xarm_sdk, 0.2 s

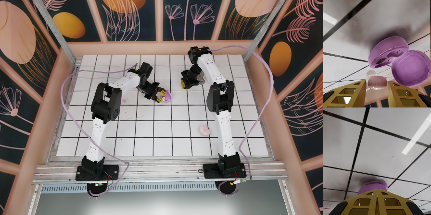R 449 -137 79, -14 36 -92, -94 -34 1, 0. L 400 -12 49, -13 -69 -71, 80 -50 34, 20. Camera -164 1 953, 48 -1 -88, -2 -100 0
right.set_servo_cartesian([449.3, -137.2, 79.2, 179.2, 22.7, -70.5])
right.set_gripper_position(0)
left.set_servo_cartesian([399.8, -12.5, 49.1, 154.6, 38.2, 41.6])
left.set_gripper_position(183)

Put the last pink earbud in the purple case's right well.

right.set_servo_cartesian([449.4, -137.2, 79.2, 179.2, 22.7, -70.5])
left.set_servo_cartesian([403.3, -19.8, 63.7, 150.0, 35.4, 39.8])
left.set_gripper_position(148)
